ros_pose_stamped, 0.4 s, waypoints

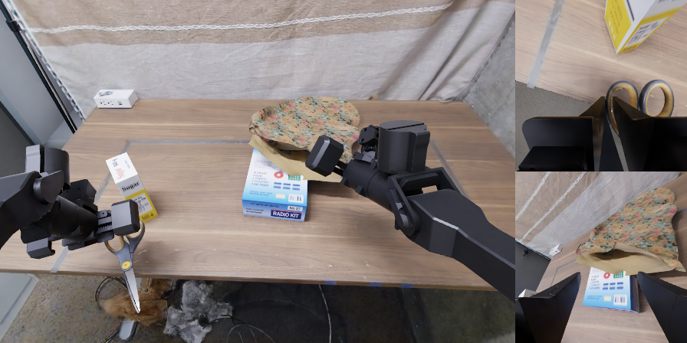R 452 -111 220, 83 35 -43, 5 -82 -57, 69. L 330 354 113, 32 4 -95, 30 -95 6, 7. Camera 47 18 614, 69 4 -73, 3 -100 -2
right_pose: {position: {x: 0.4515, y: -0.1112, z: 0.2200}, orientation: {x: -0.836, y: 0.118, z: -0.459, w: 0.275}}
right_gripper: {position: 0.0690}
left_pose: {position: {x: 0.3298, y: 0.3545, z: 0.1130}, orientation: {x: 0.974, y: 0.155, z: 0.165, w: 0.005}}
left_gripper: {position: 0.0073}

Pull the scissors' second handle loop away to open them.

right_pose: {position: {x: 0.4412, y: 0.0091, z: 0.1783}, orientation: {x: -0.763, y: 0.172, z: -0.374, w: 0.499}}
right_gripper: {position: 0.0602}
left_pose: {position: {x: 0.3651, y: 0.2842, z: 0.1381}, orientation: {x: 0.978, y: -0.122, z: 0.164, w: 0.050}}
left_gripper: {position: 0.0000}
